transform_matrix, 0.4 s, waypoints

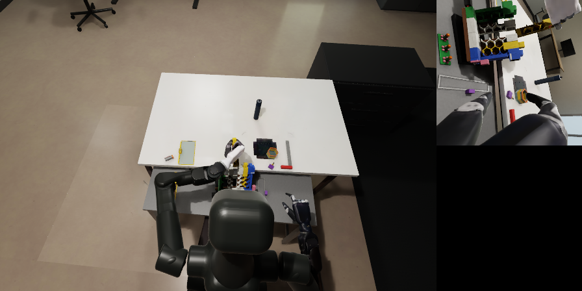R 315 -258 176, 73 55 -41, 56 -12 82, 46, tips -10 79 175, -10 141 187, -17 88 124, -37 96 123, -56 103 119. L 582 -1 255, 99 17 0, 17 -99 -2, 19, tips -10 99 164, -12 146 168, 6 108 114, 22 106 114, 43 109 112. Camera -90 49 1281, 53 3 -85, 6 -100 1
right matrix: -0.405 0.556 0.726 0.315 0.827 -0.116 0.550 -0.258 0.390 0.823 -0.412 0.176; gripper: 0.046; thumb: -0.010 0.079 0.175; index: -0.010 0.141 0.187; middle: -0.017 0.088 0.124; ring: -0.037 0.096 0.123; little: -0.056 0.103 0.119
left matrix: 0.004 0.168 0.986 0.582 -0.020 -0.986 0.168 -0.001 1.000 -0.021 -0.001 0.255; gripper: 0.019; thumb: -0.010 0.099 0.164; index: -0.012 0.146 0.168; middle: 0.006 0.108 0.114; ring: 0.022 0.106 0.114; little: 0.043 0.109 0.112

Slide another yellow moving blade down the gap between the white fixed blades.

right matrix: -0.404 0.555 0.727 0.315 0.828 -0.116 0.549 -0.258 0.389 0.824 -0.413 0.176; gripper: 0.050; thumb: -0.010 0.080 0.175; index: -0.010 0.140 0.187
left matrix: 0.011 0.191 0.982 0.581 -0.003 -0.982 0.191 0.008 1.000 -0.005 -0.010 0.250; gripper: 0.000; thumb: -0.010 0.098 0.165
